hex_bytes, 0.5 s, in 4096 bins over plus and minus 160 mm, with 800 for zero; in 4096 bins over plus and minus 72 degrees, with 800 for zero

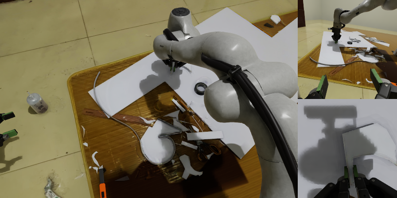R 121 911 719, 0 100 0, 97 0 -25, 12. L -464 723 332, 89 9 44, 45 -25 -86, 88. Camera 936, 0 86 51, 100 0 0

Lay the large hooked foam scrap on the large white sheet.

7FB7FF7FB8007FD7FBB0880180F7FE7F88037FF005
